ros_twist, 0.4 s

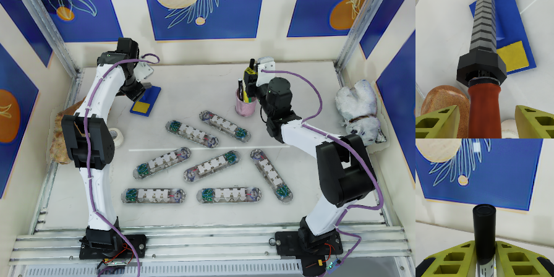R 498 -146 254, 96 29 -5, 29 -96 -1, 14. L 508 277 154, 38 17 -91, -57 -73 -37, 45. Camera -164 -6 956, 50 1 -86, -2 -100 -2

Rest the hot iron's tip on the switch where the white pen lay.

right_twist: {linear: {x: 0.017, y: 0.008, z: -0.128}, angular: {x: -0.09, y: 0.24, z: 0.00}}
right_gripper: {position: 0.000}
left_twist: {linear: {x: 0.000, y: 0.000, z: 0.000}, angular: {x: 0.00, y: 0.00, z: 0.00}}
left_gripper: {position: 0.046}
